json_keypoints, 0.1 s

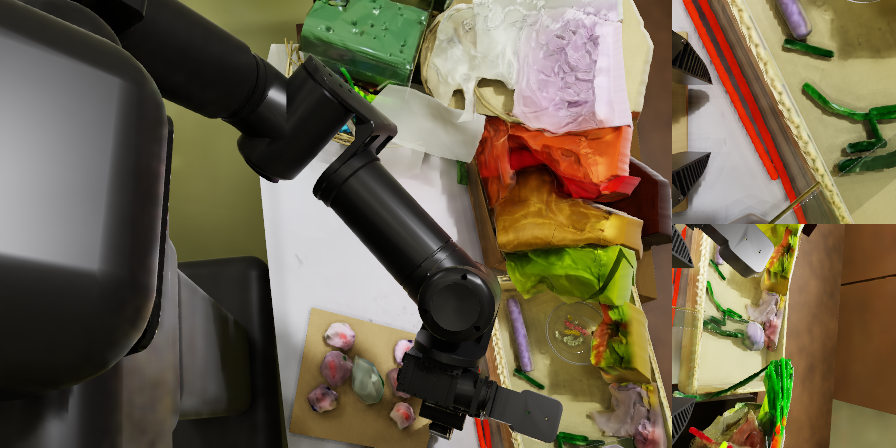R 362 -233 239, 78 11 -61, 13 -99 -1, 94. L 370 -102 26, 19 -9 -98, -43 -90 0, 57. Camera 206 -96 922, 3 29 -96, 100 -9 0
{"right": {"points": [268.2, -246.2, 313.2, 354.3, -176.4, 239.8, 369.6, -289.8, 239.0]}, "left": {"points": [347.3, -91.4, 142.8, 354.1, -137.1, 25.6, 386.8, -67.8, 25.5]}}

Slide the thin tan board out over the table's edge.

{"left": {"points": [348.0, -93.3, 134.4, 355.5, -138.3, 17.2, 387.9, -70.1, 17.4]}}
